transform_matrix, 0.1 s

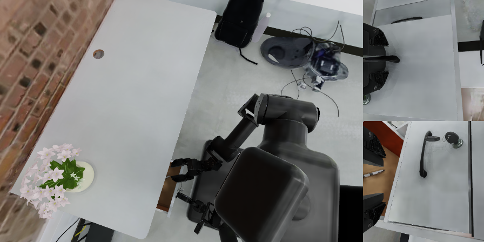R 287 18 -220, 78 38 -50, 37 -92 -12, 46. L 211 137 -371, 92 -16 -35, 35 -6 94, 9. Camera 237 10 778, 8 -28 -96, -96 -29 0
right matrix: 0.504 0.368 0.782 0.287 0.089 -0.922 0.377 0.018 0.859 -0.120 -0.497 -0.220; gripper: 0.046
left matrix: 0.172 0.346 0.922 0.211 0.985 -0.062 -0.161 0.137 0.001 0.936 -0.352 -0.371; gripper: 0.009

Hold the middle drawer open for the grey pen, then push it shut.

right matrix: 0.504 0.367 0.782 0.287 0.089 -0.923 0.375 0.018 0.859 -0.120 -0.497 -0.220
left matrix: 0.171 0.348 0.922 0.227 0.985 -0.060 -0.160 0.137 0.000 0.936 -0.353 -0.372; gripper: 0.000
